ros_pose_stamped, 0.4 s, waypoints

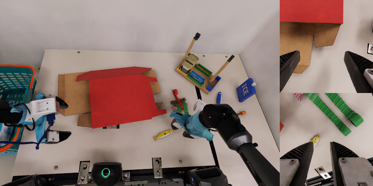R 178 -244 64, 9 10 -99, -53 -84 -13, 35. L 221 200 89, 16 -59 -79, -98 -19 -5, 92. Camera 2 -1 711, 47 -12 -88, -5 -99 10
right_pose: {position: {x: 0.1779, y: -0.2445, z: 0.0635}, orientation: {x: -0.958, y: 0.279, z: -0.030, w: 0.061}}
right_gripper: {position: 0.0349}
left_pose: {position: {x: 0.2207, y: 0.1996, z: 0.0892}, orientation: {x: 0.727, y: -0.607, z: 0.262, w: 0.186}}
left_gripper: {position: 0.0918}

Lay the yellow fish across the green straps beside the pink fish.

right_pose: {position: {x: 0.1782, y: -0.1952, z: 0.0667}, orientation: {x: -0.841, y: 0.541, z: 0.001, w: 0.004}}
right_gripper: {position: 0.0344}
left_pose: {position: {x: 0.2206, y: 0.1996, z: 0.0892}, orientation: {x: 0.727, y: -0.607, z: 0.262, w: 0.186}}
left_gripper: {position: 0.0922}
